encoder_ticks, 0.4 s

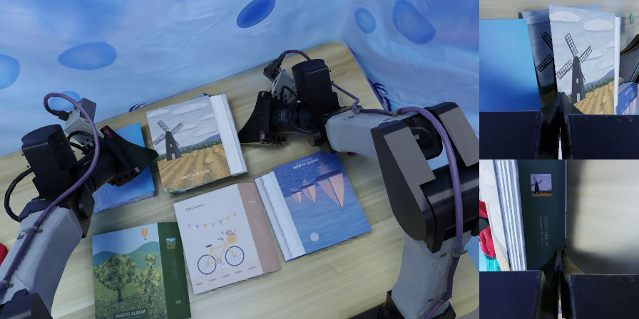R joints -1 121 59 14 -45 33, 430 -107 17, 50 69 -52, -1 -59 -80, 0. L joints -5 115 67 4 39 -24, 446 72 65, 50 -68 -55, -19 -70 69, 0. Camera 149 -2 762, 30 -11 -95, -38 -93 -1
2032,3423,2724,2211,1537,2427,0,1990,3359,2811,2088,2490,1779,0

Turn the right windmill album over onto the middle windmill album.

2032,3423,2724,2211,1538,2427,0,1978,3361,2793,2098,2501,1766,0
